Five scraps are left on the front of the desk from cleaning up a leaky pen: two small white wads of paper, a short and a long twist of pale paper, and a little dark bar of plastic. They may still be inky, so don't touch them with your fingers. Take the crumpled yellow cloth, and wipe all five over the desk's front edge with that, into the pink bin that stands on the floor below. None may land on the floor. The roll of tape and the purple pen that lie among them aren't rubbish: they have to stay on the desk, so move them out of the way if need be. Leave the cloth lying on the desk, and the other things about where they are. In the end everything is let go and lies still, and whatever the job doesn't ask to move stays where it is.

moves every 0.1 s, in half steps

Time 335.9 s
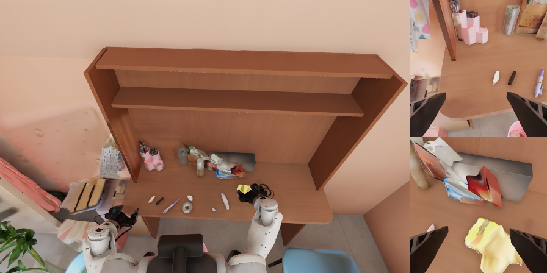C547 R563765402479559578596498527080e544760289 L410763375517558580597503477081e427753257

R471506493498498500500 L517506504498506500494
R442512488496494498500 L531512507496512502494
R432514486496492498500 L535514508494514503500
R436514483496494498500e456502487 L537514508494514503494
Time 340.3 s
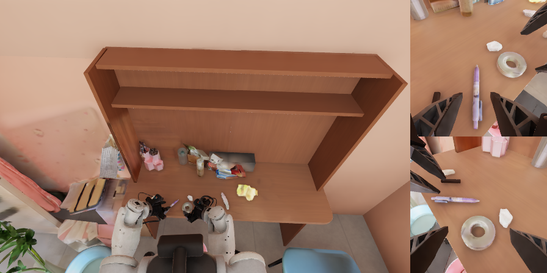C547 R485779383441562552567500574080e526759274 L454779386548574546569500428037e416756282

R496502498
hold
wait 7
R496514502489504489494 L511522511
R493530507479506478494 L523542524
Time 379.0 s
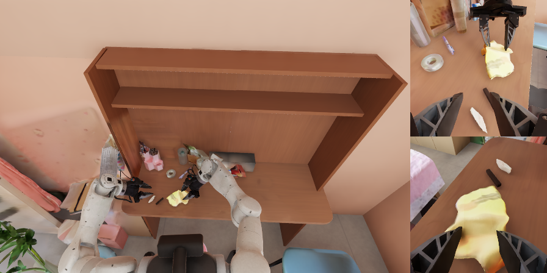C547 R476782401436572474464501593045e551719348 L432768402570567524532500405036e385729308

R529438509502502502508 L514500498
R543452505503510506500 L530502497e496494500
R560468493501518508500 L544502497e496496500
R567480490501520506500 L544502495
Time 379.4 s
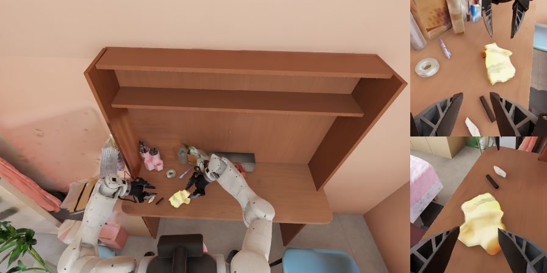C547 R484774400432571479470500596049e564718344 L438769401570567524532500405036e385729308

R571486490499518506500e584494460 L544498497500498500500
R571482488499518506500e582492457 L548500499
R571486490500518504500 L546502495
R567482488501520506500 L546502495
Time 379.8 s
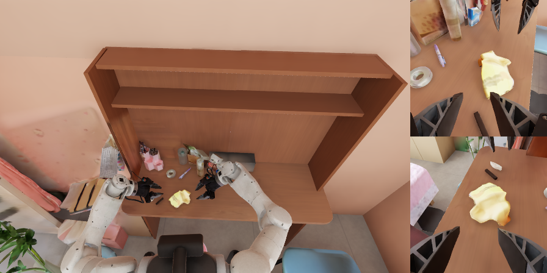C547 R497772397428568487482500598049e578717336 L447768401570567525534500406036e386731308

R571484486501520506500 L548502497500498500500
R569484488501518506500 L546502497
R569486488498518504500 L546502495
R567484488500520504500 L546502497
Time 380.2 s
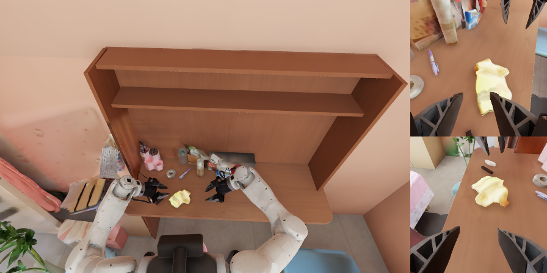C547 R510769394424565496494500600049e589716326 L455769401570567526535499406036e389734309

R563484489500518504500 L544500497500498500500
R541490491500510504500 L528498499
R532490496500510504500 L522500498
R528488497500510504500 L522502498
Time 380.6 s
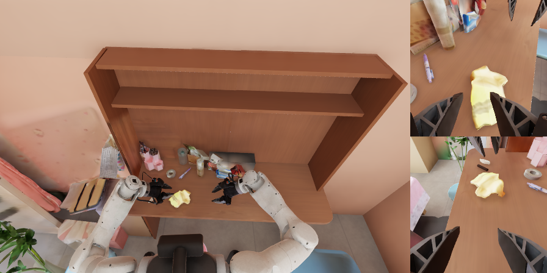C547 R518768392423564501502500600049e595714319 L461769401569567526536499407036e391735310

R532488496502510502500 L524500497
R526488497502508502500 L518500498
R520488500500506504500 L514500500
R514488502 L512500501
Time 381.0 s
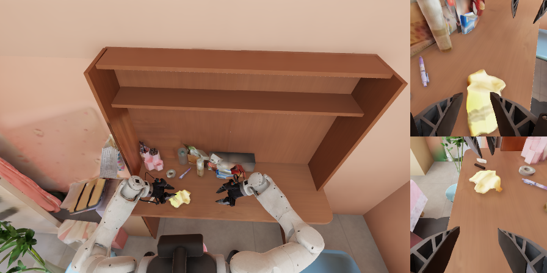C547 R523768391422563505507501600049e598712315 L464769400569567526536499407036e392736310

R512490503 L512498499
R510490503502504502500 L510498499
R510490503 L510498501
R508488501502504502500 L508500501
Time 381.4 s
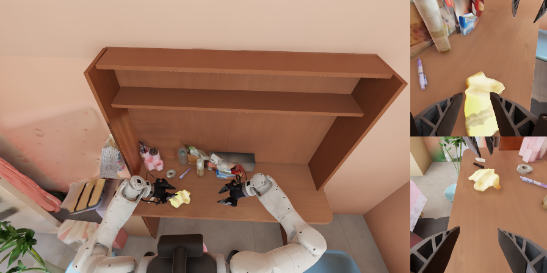C547 R526767390422563506508501600049e599711313 L466769400569567526536499407036e393737311

R508488501 L508500501
R504490504 L506500499
R500490504 L504498500
R498490504
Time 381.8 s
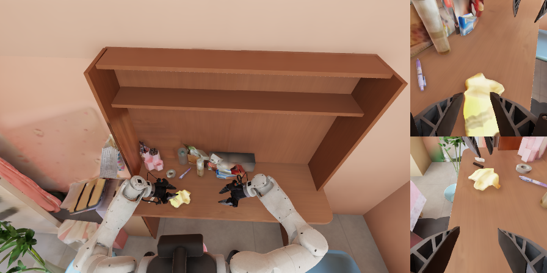C547 R527767390422563507509501600049e600711312 L466769400569567526536499407036e393737311

R498490504
R496488504
R497488506
R498494504
R500496504
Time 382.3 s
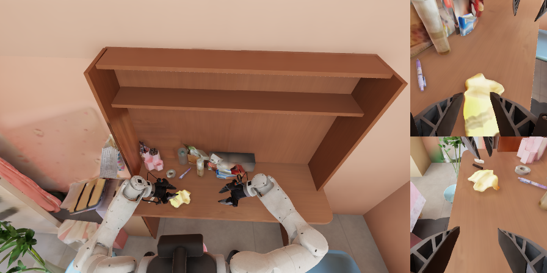C547 R527766391422562507509500600049e600711312 L467769400569567526536499407036e394737311

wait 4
L512522499498490504500
L524542499497482506500
L523534491496490502500
L517530492496492502500
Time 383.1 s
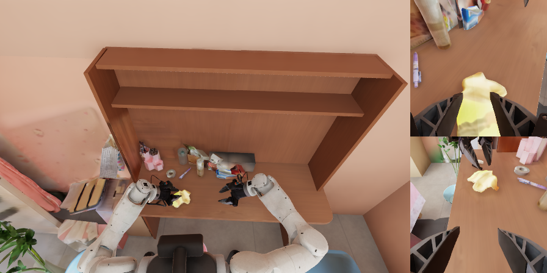C547 R527766391422562507509500600049e600711312 L470775401564570532544500410036e397741309

L514532498498490504500
L521532492496492504500
L513524494496494504500
L508518497
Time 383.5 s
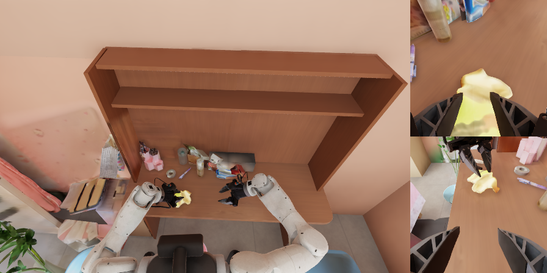C547 R527766391422562507509500600049e600711312 L473779400560572534549500413036e400743309

L502518498
L500520496
L498520496
L498520496
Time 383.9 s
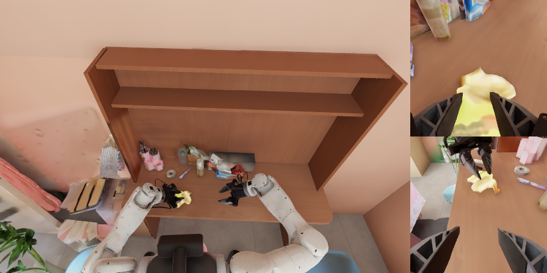C547 R527766391422562507509500600049e600711312 L473781401561572535549501413036e400744308

L498522496
L498522496
L497522494
L495520494496498500465
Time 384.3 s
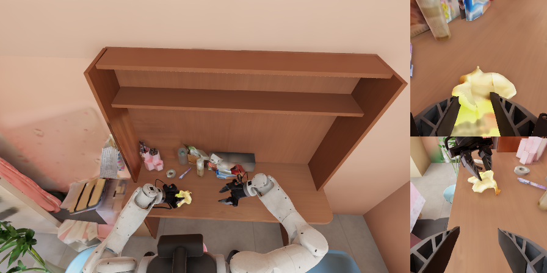C547 R527766391422562507509500600049e600711312 L473782401561571535549501413029e401744308

L495518492496498500465
L495518491496500500479
L497516490496500500486
L497516490496500502487
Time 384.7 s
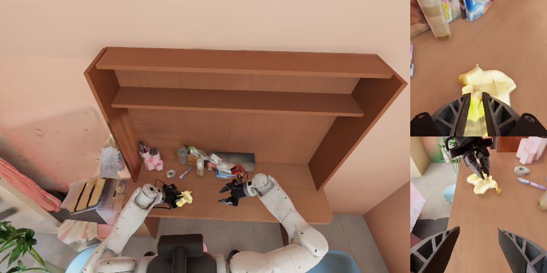C547 R527766391422562507509500600049e600711312 L473783401561571536549501413014e401744308

L497516492496500502487
L497516492
L497516492
L497516492
L495516492
L495516492
L495516492
L495516492
L495516492
L495516492
L495516492
L495516492
L495516492
L495516492
L477512515496506500490
L460508539496514500490
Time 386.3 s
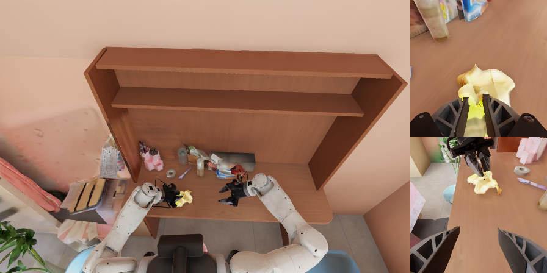C547 R527766391422562507509500600049e600711312 L472783403564570532545500411014e400743310

L448506554496512504490
L439506551496510504490
L435506546498512502490
L434508544498508502490
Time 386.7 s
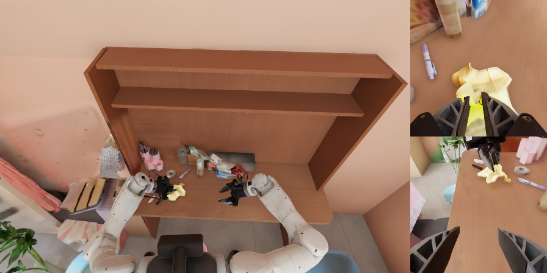C547 R527766391422562507509500600049e600711312 L462782413566571525536500407012e399736320

L432508536
L429506528
L430506522498500502490
L428506520498488502490
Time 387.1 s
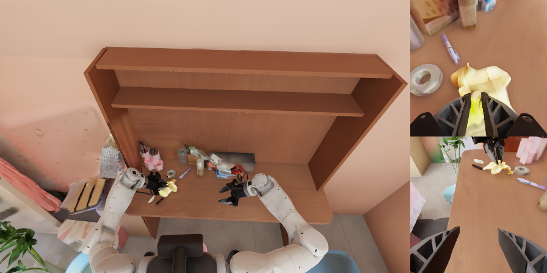C547 R527766391422562507509500600049e600711312 L449782419565571525536500407012e398732324

L424506521498476502490
L447508510498482500490
L466508504500478500490
L470508505500468500490
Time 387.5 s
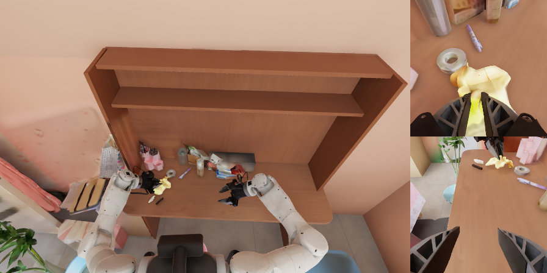C547 R527766391422562507509500600049e600711312 L439783422560571536552501414012e396733320

L470508499498466500490
L476506499498468500490
L476506499498468500490
L476508499498466500490e516534466
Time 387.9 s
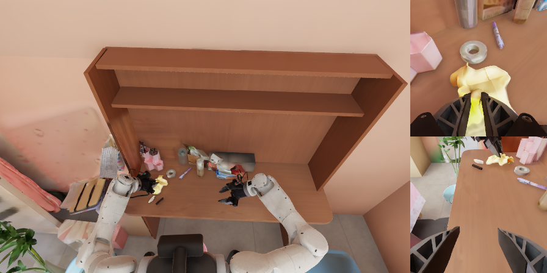C547 R527766391422562507509500600049e600711312 L434783424548572550571501430012e395737313

L476508499498466498490e521536468
L473506497500466498490
L463506494498466498490
L463508492498466498490
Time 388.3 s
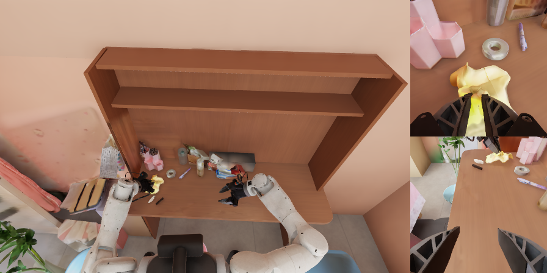C547 R527766391422562507509500600049e600711312 L427782424534572560587501450012e400744307

L450508485500466498490
L445506478500466498490
L438508467498470500490
L441508460498478498490
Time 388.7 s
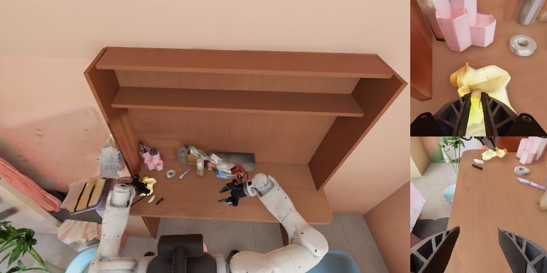C547 R527766391422562507509500600049e600711312 L416782420521571567595501470012e404749300

L450508465498484498490
L473508455498488500490
L491508439498492500490
L520508445
